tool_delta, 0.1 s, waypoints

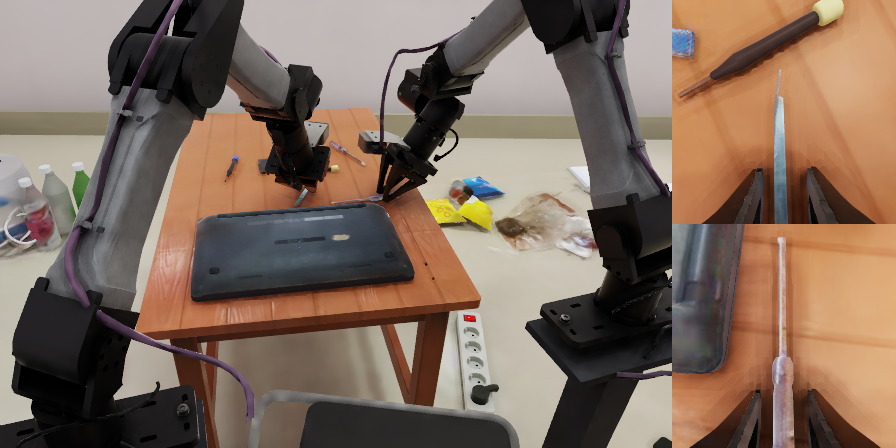R 96 450 818, -52 84 -15, -26 1 96, 25. L -49 451 838, 14 85 50, 96 0 -27, 23. Camera 465, 1 54 84, 100 -1 0

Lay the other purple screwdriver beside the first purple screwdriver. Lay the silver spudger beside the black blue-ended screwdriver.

R499500502500499500501 L498499501500500500502
